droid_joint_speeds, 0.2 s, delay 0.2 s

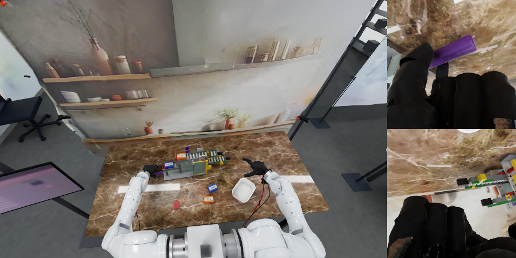R joints -98 -39 91 -84 -30 -28 7, 464 -362 144, 15 80 -58, -98 18 0, 96, tips -48 -73 210, -30 -213 203, -24 -127 100, -12 -129 91, 9 -120 82. L joints 72 -52 -65 -73 58 -7 -15, 538 302 42, 4 -34 -94, 98 18 -2, 18, tips -20 129 201, -11 149 190, -28 125 101, -16 122 93, 2 118 86. Camera -85 28 1237, 66 -3 -75, -7 -100 -2

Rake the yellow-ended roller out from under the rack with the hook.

[0.00, 0.00, 0.00, 0.00, 0.00, 0.00, 0.00, 0.00, 0.000, 0.000, 0.000, 0.000, 0.000, 0.000, 0.000, 0.000, 0.000, 0.000, 0.000, 0.000, 0.000, 0.000, 0.000, -0.03, -0.03, 0.05, 0.08, 0.06, -0.01, 0.04, 1.00, 0.000, 0.000, 0.000, 0.000, 0.000, 0.000, 0.000, 0.000, 0.000, 0.000, 0.000, 0.000, 0.000, 0.000, 0.000]
